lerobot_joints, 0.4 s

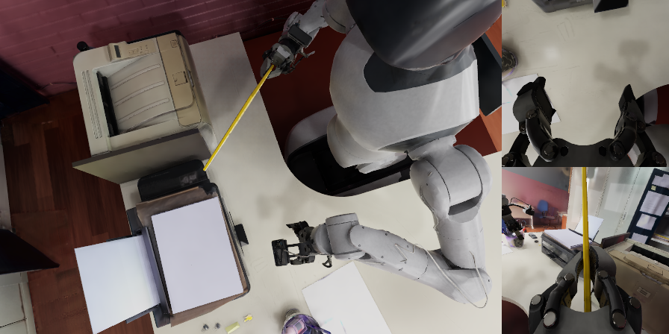R joints -152 -60 112 -133 -82 -20 -49, 229 -213 336, 73 61 30, 57 -79 21, 8. L joints 93 -37 -84 -137 45 28 -81, 324 271 189, 40 -6 -91, -17 -99 -1, 97. Camera 439 215 1193, -8 -21 -98, -94 35 0
{"right_j1.pos": -152.5, "right_j2.pos": -59.9, "right_j3.pos": 111.8, "right_j4.pos": -132.9, "right_j5.pos": -82.2, "right_j6.pos": -20.2, "right_j7.pos": -49.3, "right_grip.pos": 7, "left_j1.pos": 92.7, "left_j2.pos": -37.3, "left_j3.pos": -84.4, "left_j4.pos": -136.9, "left_j5.pos": 45.2, "left_j6.pos": 28.4, "left_j7.pos": -80.6, "left_grip.pos": 80}

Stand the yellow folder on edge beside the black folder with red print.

{"right_j1.pos": -148.0, "right_j2.pos": -56.8, "right_j3.pos": 111.1, "right_j4.pos": -134.2, "right_j5.pos": -74.2, "right_j6.pos": -23.6, "right_j7.pos": -42.1, "right_grip.pos": 0, "left_j1.pos": 92.7, "left_j2.pos": -37.3, "left_j3.pos": -84.4, "left_j4.pos": -136.9, "left_j5.pos": 45.2, "left_j6.pos": 28.4, "left_j7.pos": -80.6, "left_grip.pos": 80}
